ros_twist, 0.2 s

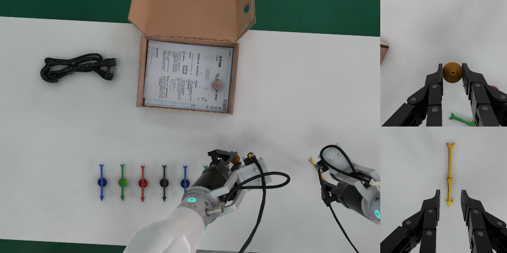R 401 -312 49, -5 -4 -100, 57 -82 0, 25. L 453 -68 79, 18 -38 -91, -91 -41 -1, 23. Camera 589 40 835, -7 0 -100, 2 -100 0

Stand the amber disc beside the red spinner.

right_twist: {linear: {x: 0.000, y: 0.000, z: 0.000}, angular: {x: 0.00, y: 0.00, z: 0.00}}
right_gripper: {position: 0.024}
left_twist: {linear: {x: -0.190, y: -0.106, z: -0.114}, angular: {x: -0.01, y: -0.01, z: -0.86}}
left_gripper: {position: 0.000}
